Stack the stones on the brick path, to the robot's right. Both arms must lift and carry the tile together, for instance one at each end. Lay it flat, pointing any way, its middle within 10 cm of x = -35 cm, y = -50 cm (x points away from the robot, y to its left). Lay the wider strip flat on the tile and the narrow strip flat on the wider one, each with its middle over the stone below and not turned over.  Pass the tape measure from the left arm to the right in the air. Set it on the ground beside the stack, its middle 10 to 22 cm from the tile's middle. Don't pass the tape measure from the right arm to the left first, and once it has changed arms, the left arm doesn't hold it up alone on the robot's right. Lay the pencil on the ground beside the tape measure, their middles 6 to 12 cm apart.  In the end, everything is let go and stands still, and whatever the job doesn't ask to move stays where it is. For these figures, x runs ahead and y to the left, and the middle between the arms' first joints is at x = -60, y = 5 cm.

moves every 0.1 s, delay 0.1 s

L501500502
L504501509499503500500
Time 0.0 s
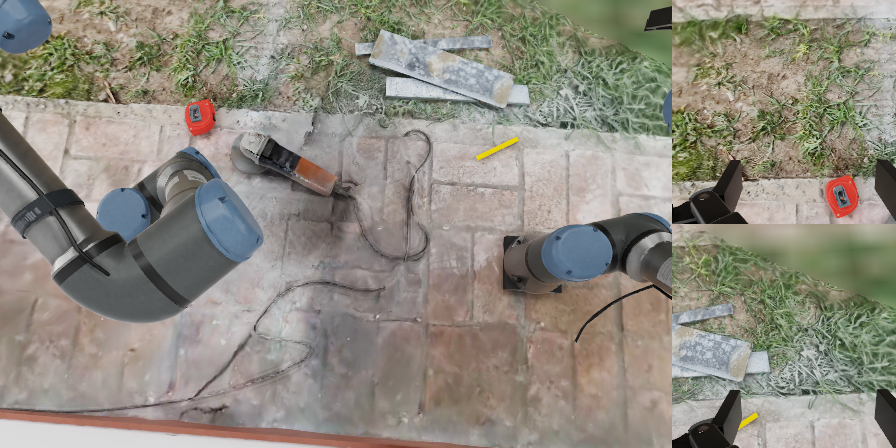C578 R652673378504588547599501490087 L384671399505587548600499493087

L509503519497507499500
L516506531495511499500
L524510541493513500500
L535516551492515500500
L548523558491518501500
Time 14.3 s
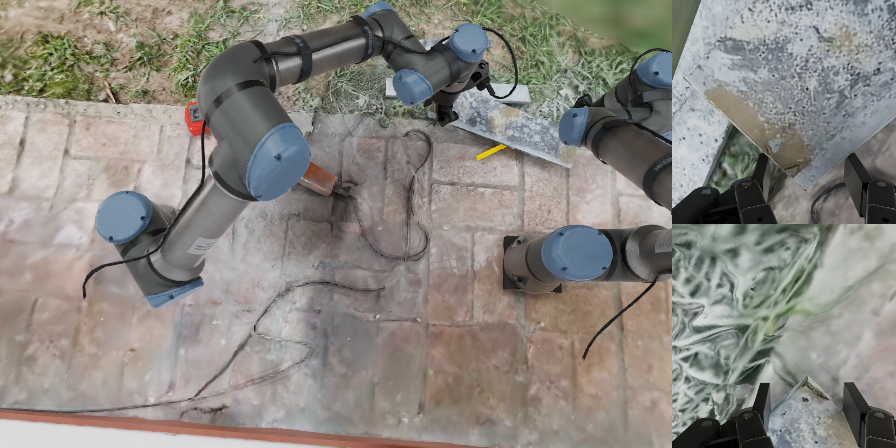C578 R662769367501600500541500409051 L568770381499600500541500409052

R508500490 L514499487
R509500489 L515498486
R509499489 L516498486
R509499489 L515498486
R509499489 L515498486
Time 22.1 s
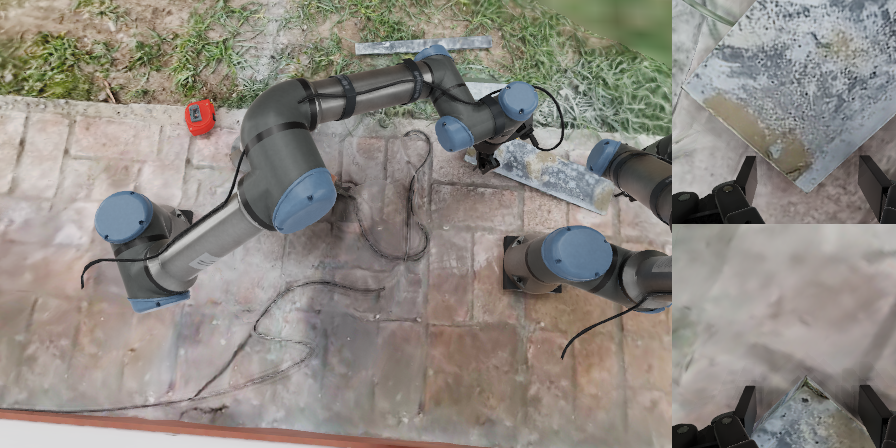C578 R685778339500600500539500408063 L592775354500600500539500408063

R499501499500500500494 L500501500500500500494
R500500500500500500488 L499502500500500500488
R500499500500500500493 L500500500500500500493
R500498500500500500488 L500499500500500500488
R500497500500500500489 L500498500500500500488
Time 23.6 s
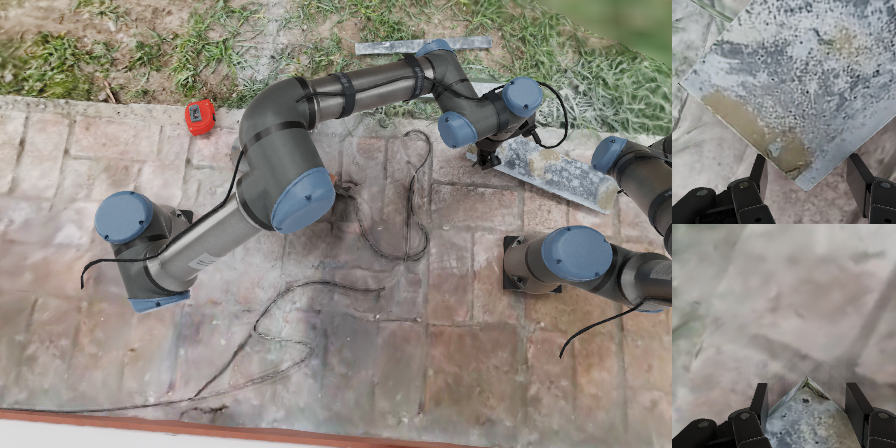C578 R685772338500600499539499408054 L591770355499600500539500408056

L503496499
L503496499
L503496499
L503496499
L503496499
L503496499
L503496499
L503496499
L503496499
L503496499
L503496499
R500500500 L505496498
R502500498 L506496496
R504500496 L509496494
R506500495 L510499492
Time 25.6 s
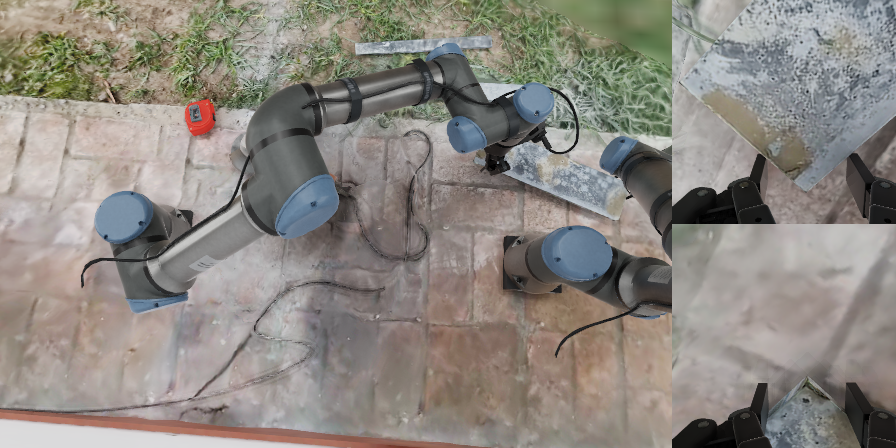C578 R691772333500600499539499408054 L597770349499600500539500408055

R510499491 L514499488
R510500491 L514499488
R510500490 L514499487
R510500491 L515499488
R510500491 L515499487
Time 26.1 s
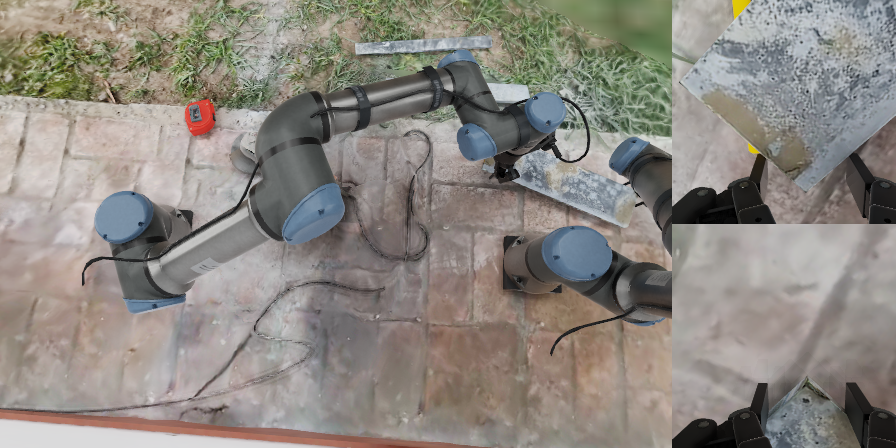C578 R696772328500600499539499408054 L602770345499600500539500408055

R510500491 L514499488
R510501490 L514500487
R509502491 L514501488
R509503491 L514503488
R509504491 L514504488
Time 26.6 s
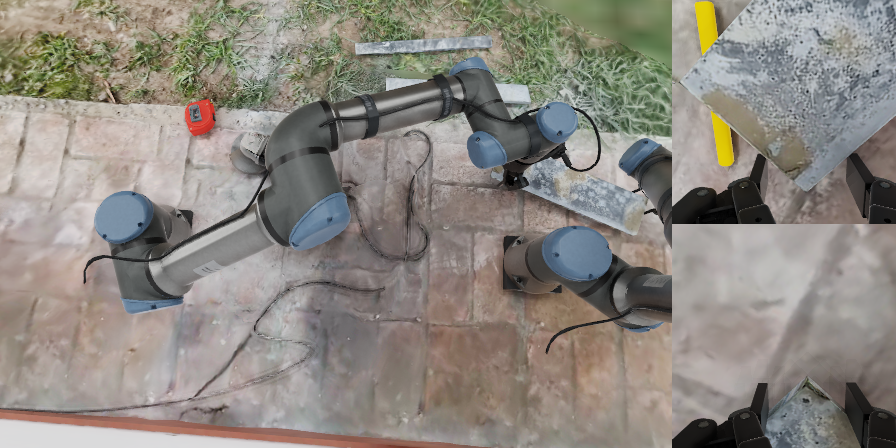C578 R701772323501600500539499408054 L607770340499600500539500408055

R509505491 L514505488
R507507493 L512507489
R506508494 L511509491
R502506496 L508506493
R500505498 L505505496
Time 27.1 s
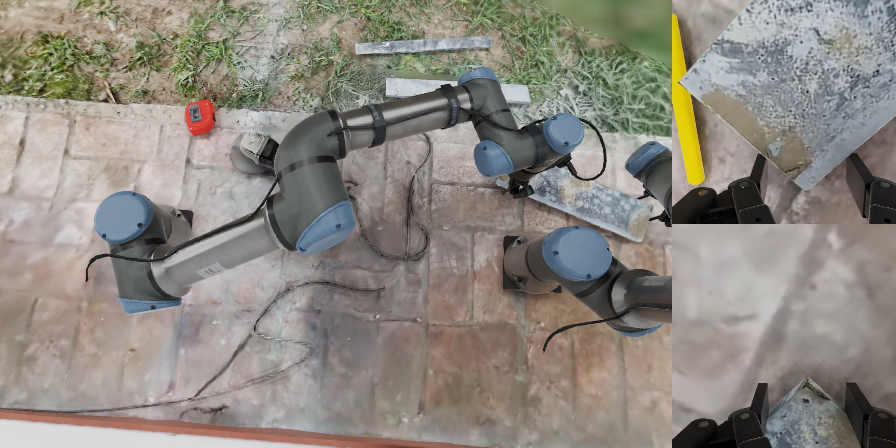C578 R705775320501600500539499408054 L611774336499600500539500408055

R498505500 L503504497
R498506500 L503505497
R498505500 L503504497
R497503500 L503504497
R497503500 L503503497
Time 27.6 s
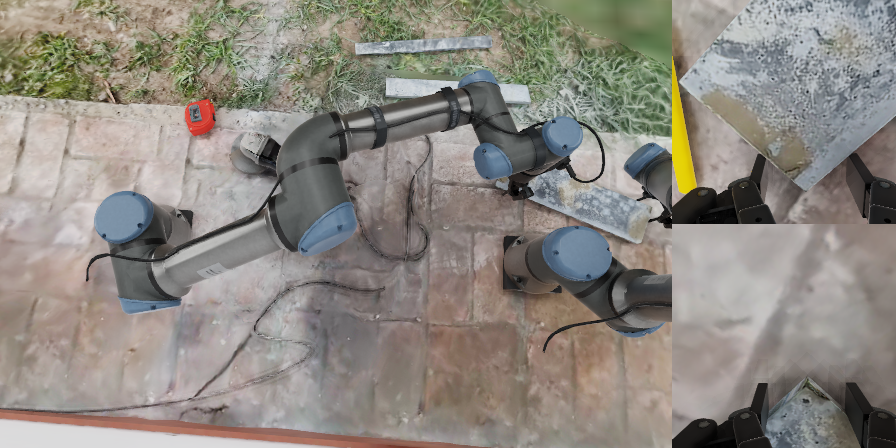C578 R705776320501600500539499408054 L611776336499600500539500408055

R497502500500500501519 L503502497500500499517
R498502500500500501519 L503500497500500499517
R498501500500500501519 L503499498500500499517
R499501500500500500508 L500500499500500500507
R500499500 L500499499
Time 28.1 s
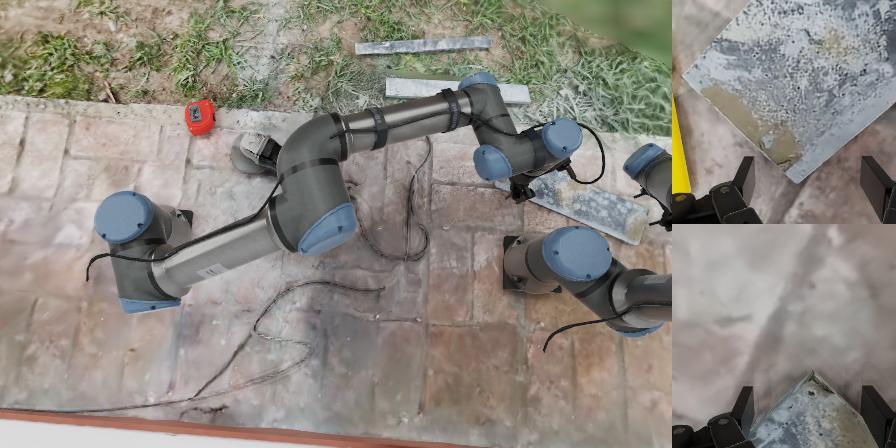C578 R704777320500600500539500408072 L612776336500600500539500408072

R500497500 L500498499
R501493500 L500493500
R501490500 L500490500
R501488501 L500487500
R501488501 L500486500
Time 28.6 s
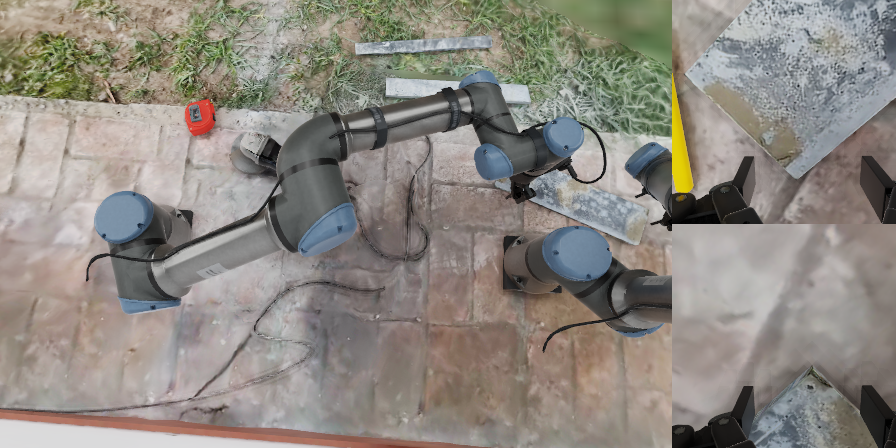C578 R704774320500600500539500408072 L611774336500600500539500408072

R501488501500500500516 L500486500500500500515
R500488500500500500516 L501486500500500500515
R500487500500500500515 L501486500500500500515
R501487501 L500488500
R501492501 L499494500
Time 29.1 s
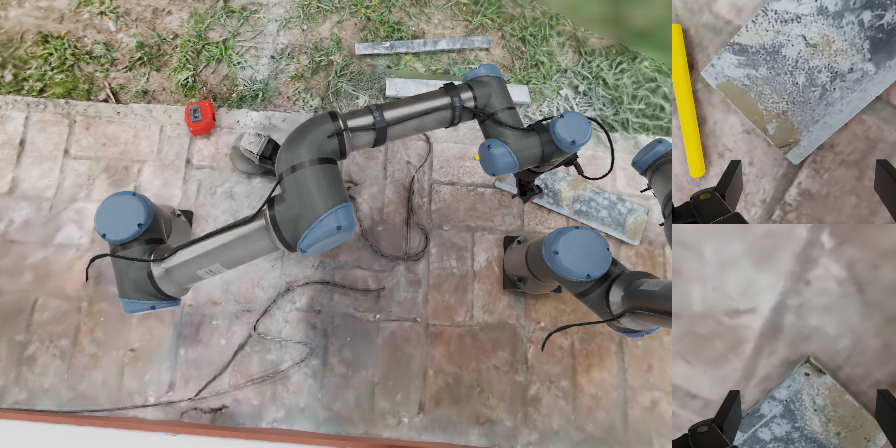C578 R704769320500600499539500408088 L612768336500600500539500408087

R501497501 L500496500
L501497500
L501498500
hold
hold
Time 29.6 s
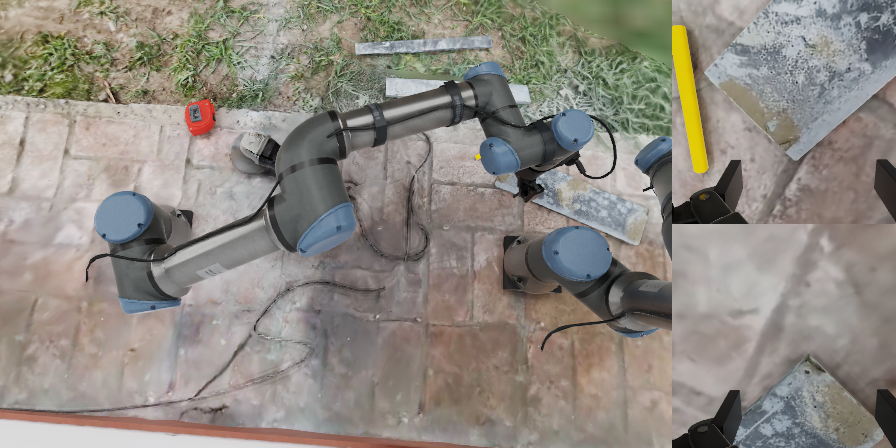C578 R704768320500600500539500408088 L612767336500600500539500408087

hold
L496500505
L487497519499497501500
L472492539499493502500
L456486559498488503500
L439484571497485504500
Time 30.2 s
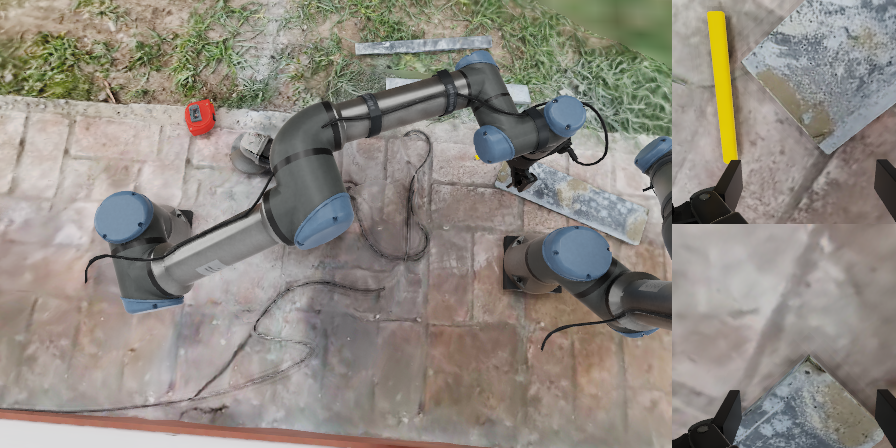C578 R704768320500600500539500408088 L603766347497600498546500411087

L423483577496483504500
L408482575496481505500
L396484569496480505500
L388485560495479505500
L385488547495479505500
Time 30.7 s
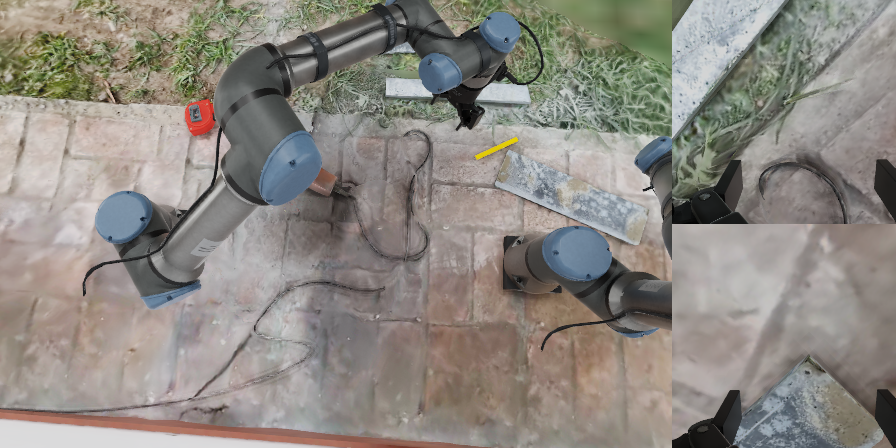C578 R704768320500600500539500408088 L557759384490599489572499431087

L387490533495479505500
L393493520495481504500
L405496509495483503500
L421498502496486502500
L441499498497489502500
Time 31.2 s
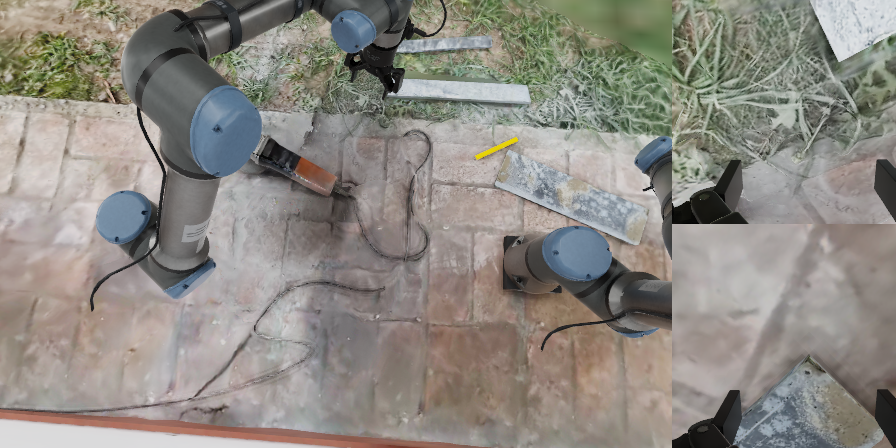C578 R704768320500600500539500408088 L516757392488597479588500452087

L464499498498493501500
L485498499499497500500
L497498500
hold
hold
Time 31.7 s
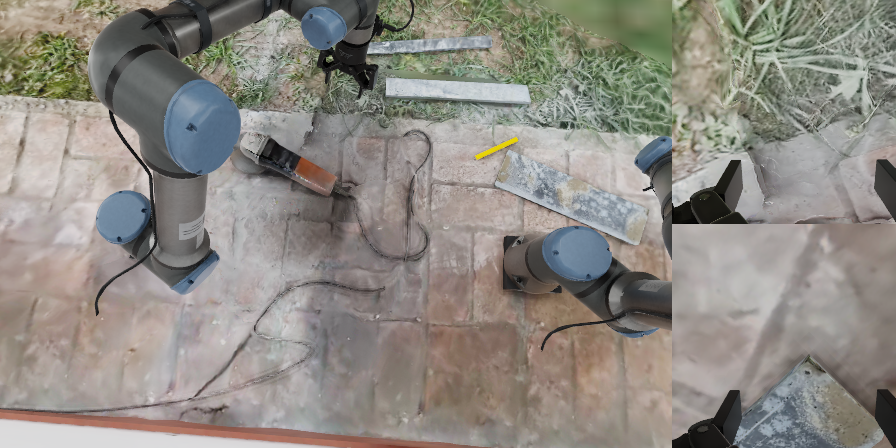C578 R704768320500600500539500408088 L507757392489596476590500457087

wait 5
L492500504500499500500
L470501512499495501500
L439502522497489502500
L409503527495483503500
L387504524493479503500
L374504514491477502500
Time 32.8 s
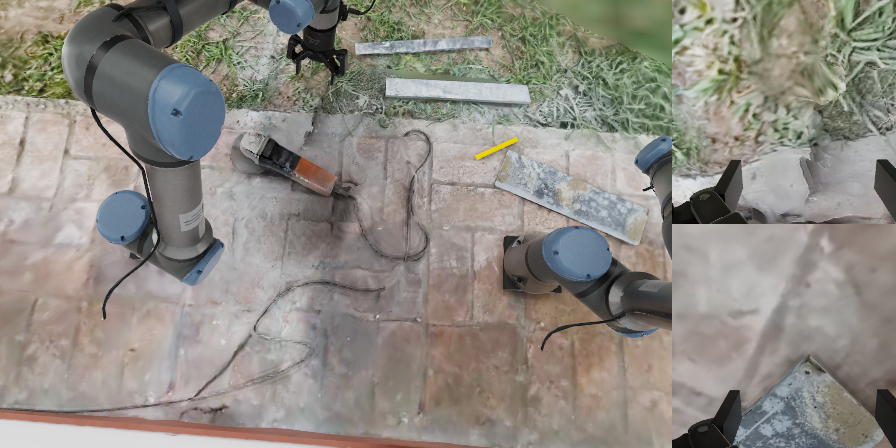C578 R704768320500600500539500408088 L478758402491595469597501474087

L369505500490475501500
L375505485491475500500
L387506473491475499500
L405505466492477499500
L425505464493480498500
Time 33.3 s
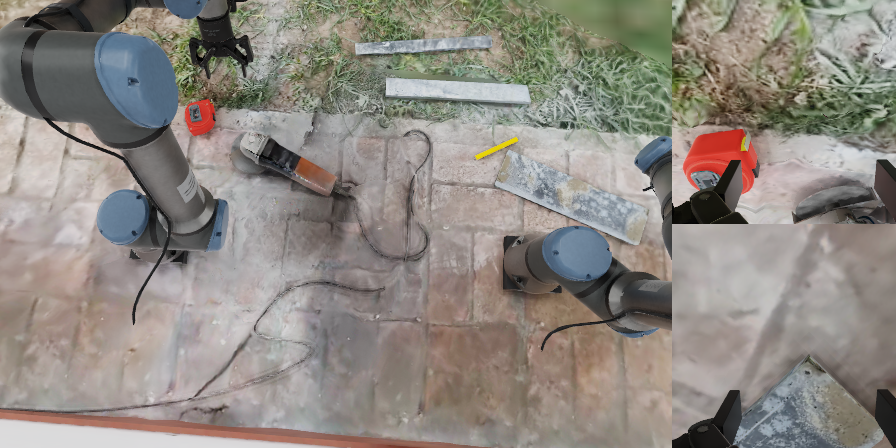C578 R704768320500600500539500408088 L420760396507589454599500517087

L446504468495485498500
L468502479497490498500
L487501491498496500500
L498500498
hold
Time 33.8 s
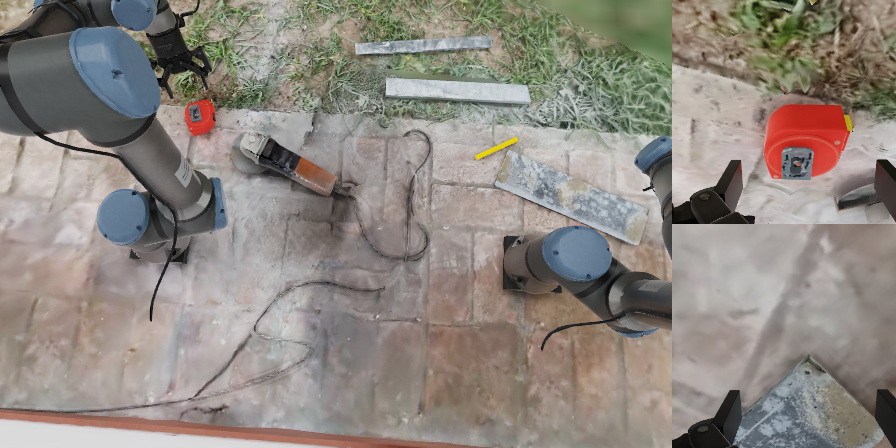C578 R704768320500600500539500408088 L409761390514587452596500528087

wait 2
R499499502
R498499508
R496498518500502500500
R494498529500503500500
R490497538500504500500
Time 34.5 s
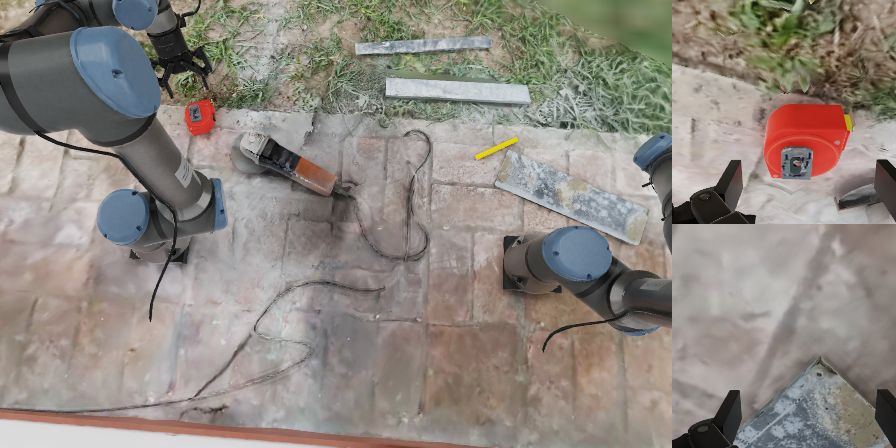C578 R703767325500600500537500407088 L409761390514587452596500528087

R486497546500504500500
R480497553500505500500
R474497559500505500500
R466497563500506500500
R459497566500507500500
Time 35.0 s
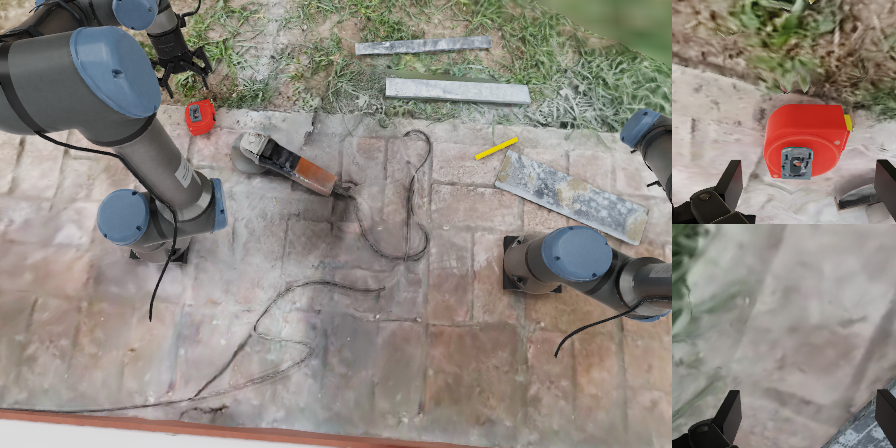C578 R695766350500600500530500405088 L409761390514587452596500528087

R450497567500507500500
R442498567500507500500
R434498565500507500500
R427499561499508500500
R420499556499507500500
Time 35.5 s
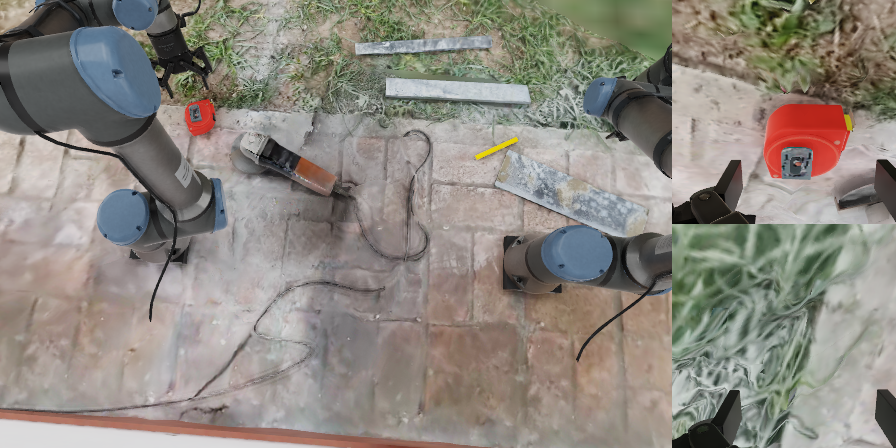C578 R669765381500600500518500402088 L409761390514587452596500528087

R414500549499507500500
R411501541500507500500
R408502534500508500500
R409502526500507500500
R411502519500506500500
